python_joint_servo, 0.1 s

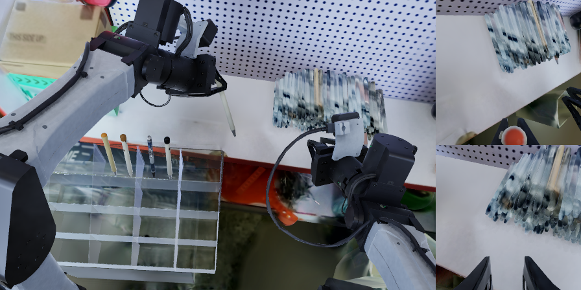R joints -13 61 21 5 -24 -12, 313 -231 105, 82 22 -52, 24 -97 -4, 25. L joints -22 103 85 -33 33 -17, 397 -28 186, 29 -69 -66, -39 -71 58, 8. Camera -2 1 701, 46 -4 -89, -1 -100 4
right.servo_j([-0.221, 1.061, 0.367, 0.089, -0.412, -0.218])
right.gripper.move(0.025)
left.servo_j([-0.386, 1.795, 1.481, -0.583, 0.567, -0.300])
left.gripper.move(0.008)

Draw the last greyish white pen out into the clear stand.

right.servo_j([-0.345, 1.103, 0.435, -0.074, -0.423, -0.289])
right.gripper.move(0.026)
left.servo_j([-0.424, 1.640, 1.368, -0.572, 0.401, -0.210])
left.gripper.move(0.000)
